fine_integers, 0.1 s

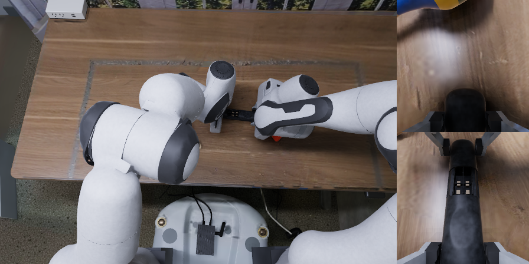R 514 -147 18, 6 39 -92, 99 -15 0, 40. L 534 -12 18, 0 0 -100, 99 -12 0, 38. Camera 65 57 1065, 35 0 -94, -1 -100 0
51370,-14742,1753,-21528,-18522,-4441,4002,53368,-1206,1830,-23525,-20779,2,3803

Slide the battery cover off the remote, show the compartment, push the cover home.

51450,-14935,1600,-21292,-18670,-4485,3556,53306,43,2204,-23673,-20660,33,3329
